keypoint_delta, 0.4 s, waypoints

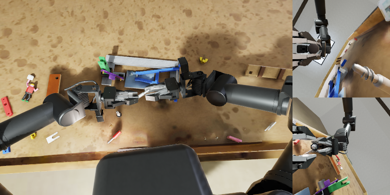R 8 669 234, -98 8 -17, -11 49 86, 36. L -50 680 220, 99 12 5, -10 51 86, 24. Camera 848, 0 95 31, 100 0 0

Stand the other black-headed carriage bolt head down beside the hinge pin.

R472504494502496496500500504 L500500500501493488499507512
